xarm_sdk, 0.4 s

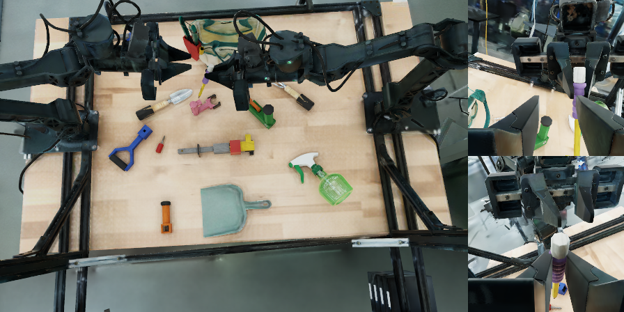R 27 45 285, 8 98 -17, 92 -13 -36, 9. L 56 99 292, -4 -99 -14, -95 0 30, 27. Camera -319 11 986, 22 -1 -98, -6 -100 -1
right.set_servo_cartesian([26.5, 45.0, 284.8, -115.0, -66.8, 18.8])
right.set_gripper_position(100)
left.set_servo_cartesian([55.6, 98.9, 292.2, 114.1, -70.6, -25.2])
left.set_gripper_position(288)

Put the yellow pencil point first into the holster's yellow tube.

right.set_servo_cartesian([123.0, 60.6, 248.7, -155.5, -67.8, 35.5])
right.set_gripper_position(0)
left.set_servo_cartesian([117.3, 132.9, 206.3, 139.9, -78.0, -43.9])
left.set_gripper_position(374)
